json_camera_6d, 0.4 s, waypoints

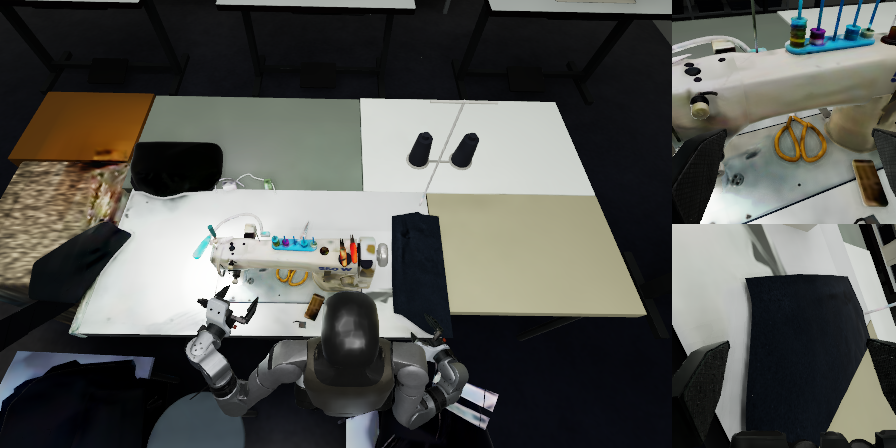R 261 319 1064, -37 -56 74, 39 -82 -42, 81. L -250 186 906, 36 -64 68, 93 32 -20, 82. Camera 1145, 2 -49 -87
{"right": {"position": [0.261, 0.319, 1.064], "rotation": [-0.841, -0.131, -0.525, 0.392, -0.816, -0.425], "gripper": 0.081}, "left": {"position": [-0.250, 0.186, 0.906], "rotation": [0.090, -0.697, -0.711, 0.927, 0.320, -0.196], "gripper": 0.082}}

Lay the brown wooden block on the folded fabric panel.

{"right": {"position": [0.227, 0.286, 1.083], "rotation": [-0.916, -0.180, -0.359, 0.253, -0.953, -0.168], "gripper": 0.082}, "left": {"position": [-0.250, 0.186, 0.906], "rotation": [0.091, -0.697, -0.711, 0.927, 0.321, -0.196], "gripper": 0.082}}
